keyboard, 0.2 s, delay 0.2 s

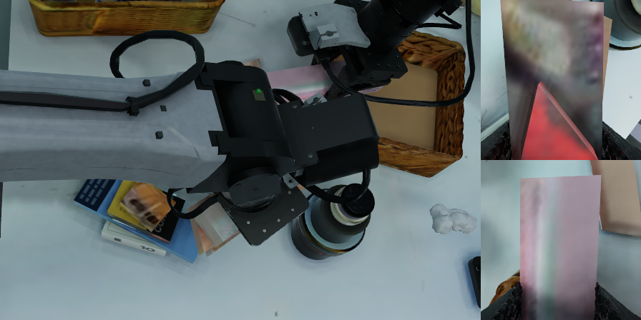R 260 625 401, -28 95 -14, -29 6 95, 47. L 155 598 226, 26 94 21, 61 1 -79, 49. Camera 733, 21 89 40, 97 -23 0

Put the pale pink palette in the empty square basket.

R> d34 f1 s3 e6 x4 L> a2 f11 w29 x4
